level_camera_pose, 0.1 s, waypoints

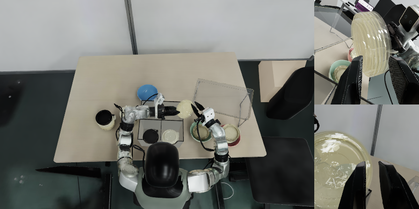R 172 801 464, -55 -8 83, 83 -12 54, 16. L 87 801 434, 99 8 10, 13 -56 -82, 30. Camera 1078, -1 86 50, 100 1 0
R543700366445492583583488554016 L522700358599508510513444418030

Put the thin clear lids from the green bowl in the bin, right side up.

R544700364445492583583488554018 L522700358599508509512444418000
